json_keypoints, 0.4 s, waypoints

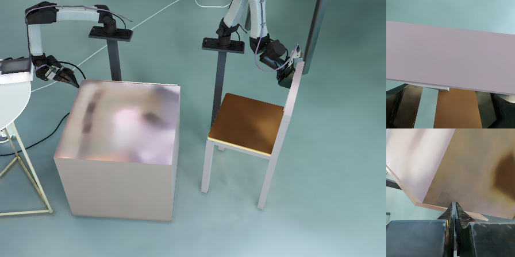R 229 -418 428, 57 77 -28, 47 -59 -66, 0. L 232 622 604, 9 89 -44, 100 -9 1, 71. Camera 1708 303 1802, -68 -6 -73, -12 99 4
{"right": {"points": [160.6, -511.3, 461.4, 223.8, -412.5, 434.2, 233.3, -424.2, 421.0]}, "left": {"points": [221.2, 514.7, 656.4, 276.6, 618.0, 604.3, 186.4, 626.0, 603.0]}}

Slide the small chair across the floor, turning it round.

{"right": {"points": [169.3, -491.4, 487.0, 247.6, -408.7, 447.7, 254.0, -423.1, 435.4]}, "left": {"points": [209.8, 496.6, 654.4, 268.0, 599.0, 599.3, 168.1, 606.4, 598.7]}}
